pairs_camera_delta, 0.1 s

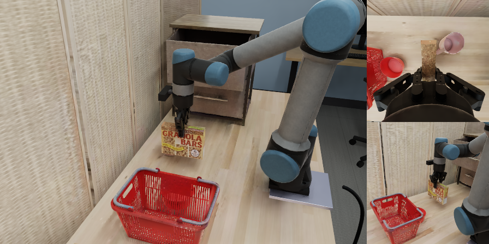R -2 31 1191, -1 88 47, 27 -45 85, 32. Camera 752, 0 -89 -46

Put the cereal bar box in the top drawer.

position x=+0 y=-26 z=-13 rotation rx=+0.0 ry=-0.1 rz=+0.1 grip=-1
